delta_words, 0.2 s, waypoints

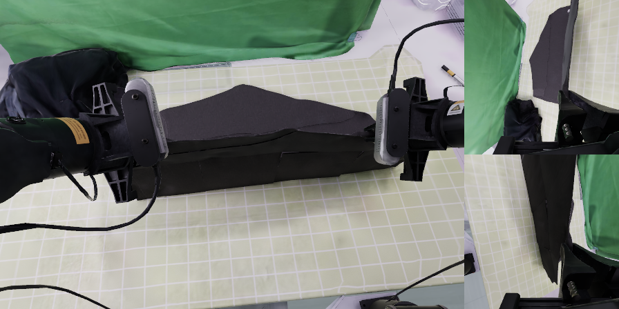R 233 412 226, -32 87 37, 7 -37 93, 9. L -118 366 189, 33 82 47, 17 44 -88, 9. Camera 675, 0 91 42, 100 0 0

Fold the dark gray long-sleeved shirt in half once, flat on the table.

R left 1 up 9 away 36 tipaway 1 cw 3 tipleft 2 close 6 L left 1 up 3 away 34 tipaway 1 ccw 1 tipright 1 close 6
